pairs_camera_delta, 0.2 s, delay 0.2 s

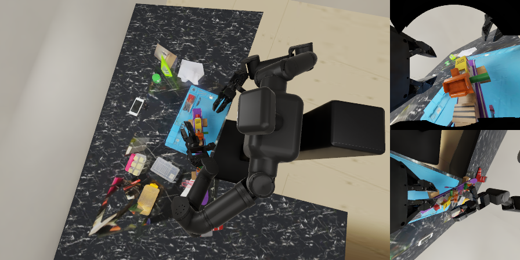R 126 -125 1176, -55 79 27, -82 -44 -38, 23. L -64 -25 1139, -38 -73 57, -31 68 67, 65. Camera 1259, 0 -19 -98

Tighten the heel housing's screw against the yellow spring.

R: position x=-26 y=-5 z=+9 rotation rx=+8.6 ry=-15.1 rz=-3.7 grip=+1 | L: position x=+0 y=+0 z=+0 rotation rx=+0.0 ry=+0.0 rz=+0.1 grip=+1
